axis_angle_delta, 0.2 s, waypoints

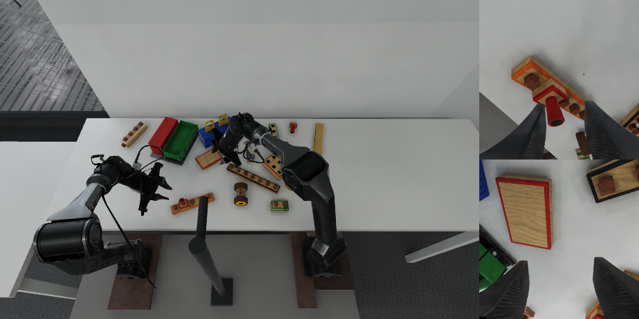R 346 34 106, 8 36 -93, -77 -57 -29, 51. L 203 214 94, 9 -46 -88, 95 -21 21, 29. Camera -175 -37 889, 54 0 -84, 0 -100 0

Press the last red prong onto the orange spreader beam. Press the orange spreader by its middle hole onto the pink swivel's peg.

right position: 3.9 -2.9 0.2; rotation: -0.38 -0.77 0.50 7.7
left position: 0.1 -0.2 0.1; rotation: 0.16 -0.37 -0.91 9.3; gripper: 3.5
